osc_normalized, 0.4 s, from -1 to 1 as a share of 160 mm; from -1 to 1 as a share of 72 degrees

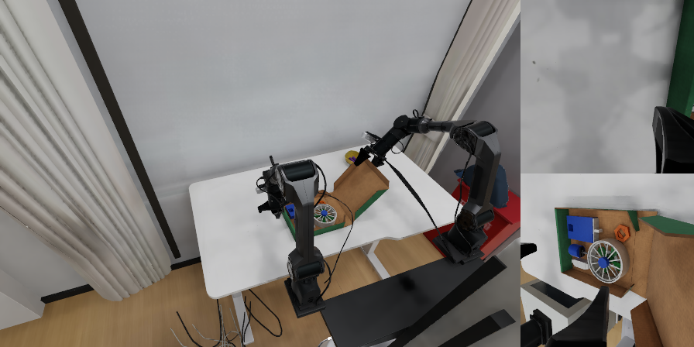R 367 -119 205, -1 61 -79, 4 -79 -61, 85. L 299 285 97, -2 -10 -99, 3 -99 10, 0. Camera -323 530 961, 70 -20 -69, -28 -96 -1

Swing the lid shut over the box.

[0.001, 0.325, 0.125, 0.000, 0.000, 0.000, -0.70, 0.000, 0.000, 0.000, 0.000, 0.000, 0.000, 1.00]
